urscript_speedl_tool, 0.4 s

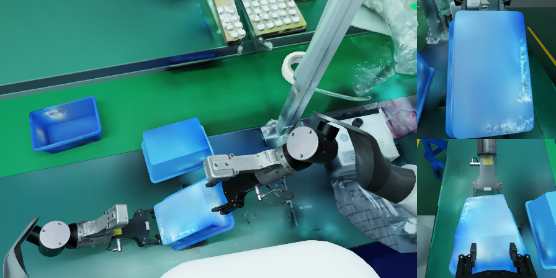R 16 668 184, -66 73 -15, -22 -1 97, 51. L -127 816 146, 83 52 20, 24 0 -97, 44. Camera 833, 0 90 44, 100 0 0

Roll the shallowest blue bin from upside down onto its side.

speedl(in_tool([0.013, -0.001, 0.001, 0.00, 0.00, 0.00]), a=5) # right
rq_move(74) # right
speedl(in_tool([-0.002, 0.002, -0.002, 0.00, 0.00, 0.00]), a=5) # left
rq_move(96) # left
